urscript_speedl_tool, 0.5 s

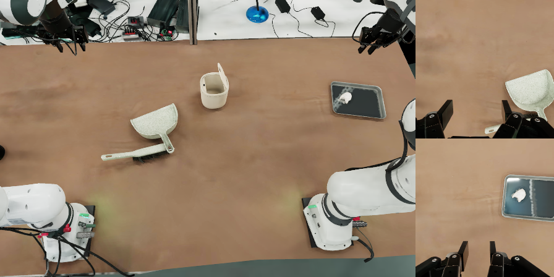R 598 726 713, -10 99 0, 99 10 -4, 34. L -460 687 668, -6 99 12, 99 5 12, 67. Camera 1133, 1 90 43, 100 -1 0

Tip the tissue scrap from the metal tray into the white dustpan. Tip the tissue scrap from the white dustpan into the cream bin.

speedl(in_tool([0.006, 0.091, 0.050, 0.07, 0.01, 0.03]), a=5) # right
rq_move(152) # right
speedl(in_tool([-0.071, 0.066, 0.043, 0.03, 0.13, -0.07]), a=5) # left
rq_move(54) # left
